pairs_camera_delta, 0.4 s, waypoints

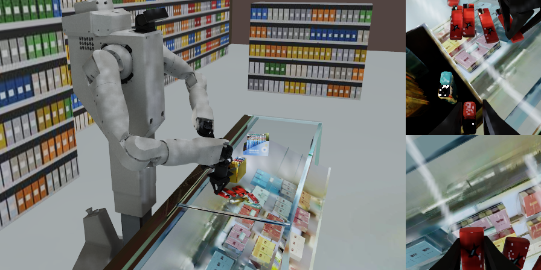R 69 251 1869, -10 89 45, 71 -25 65, 23. L 77 150 2001, 32 87 -38, -90 15 -42, 21. Camera 891, 0 -94 -34

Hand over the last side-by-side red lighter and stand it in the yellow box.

R: position x=-4 y=-27 z=-8 rotation rx=-1.0 ry=-0.9 rz=-1.2 grip=-5 | L: position x=-3 y=-26 z=-4 rotation rx=+0.0 ry=-0.1 rz=+0.0 grip=+1
